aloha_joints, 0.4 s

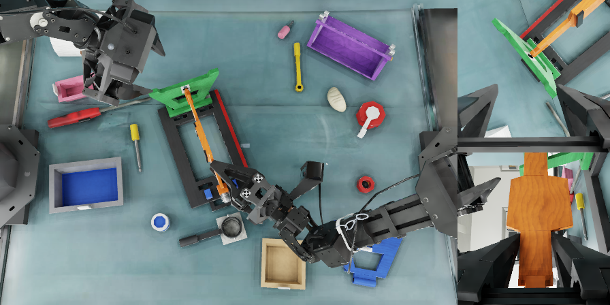R joints 22 35 29 64 -78 66, -1 18 97, 64 76 1, -1 1 -100, 29. L joints 29 -15 34 -20 42 63, 144 129 184, 4 -52 -85, -92 31 -24, 59. Camera -155 2 783, 26 0 -97, 1 -100 0
[0.514, -0.256, 0.587, -0.352, 0.739, 1.104, 0.90, 0.382, 0.602, 0.510, 1.116, -1.368, 1.150, 0.45]

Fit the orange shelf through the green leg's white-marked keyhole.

[0.514, -0.256, 0.587, -0.352, 0.739, 1.104, 0.92, 0.361, 0.600, 0.507, 1.096, -1.360, 1.152, 0.00]
